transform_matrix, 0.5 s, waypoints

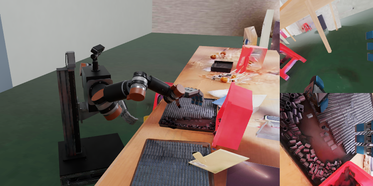R 631 -433 124, 0 4 -100, -100 9 0, 98, tips -100 -47 145, -136 -163 144, -108 -181 141, -80 -199 138. L 458 434 -301, 88 28 -38, 27 -96 -7, 144, tips -104 36 147, -157 204 127, -126 221 126, -95 234 127. Base. Head -33 30. Camera -207 -1996 854, 28 90 -34, 95 -30 0
right matrix: -0.093 -0.996 0.003 0.631 -0.995 0.093 0.035 -0.433 -0.036 0.000 -0.999 0.124; gripper: 0.098; thumb: -0.100 -0.047 0.145; index: -0.136 -0.163 0.144; middle: -0.108 -0.181 0.141; ring: -0.080 -0.199 0.138
left matrix: 0.385 0.271 0.882 0.458 0.044 -0.960 0.276 0.434 0.922 -0.068 -0.381 -0.301; gripper: 0.144; thumb: -0.104 0.036 0.147; index: -0.157 0.204 0.127; middle: -0.126 0.221 0.126; ring: -0.095 0.234 0.127
base: 0.000 0.000 0.000
head: -0.575 0.522

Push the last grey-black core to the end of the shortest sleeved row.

right matrix: -0.093 -0.996 -0.017 0.616 -0.995 0.092 0.029 -0.437 -0.027 0.019 -0.999 0.151; gripper: 0.142; thumb: -0.101 -0.036 0.149; index: -0.161 -0.197 0.130; middle: -0.133 -0.217 0.126; ring: -0.104 -0.234 0.124
left matrix: 0.384 0.271 0.882 0.458 0.044 -0.960 0.276 0.434 0.922 -0.068 -0.381 -0.301; index: -0.157 0.205 0.127; middle: -0.127 0.221 0.126
base: 0.000 0.000 -0.001
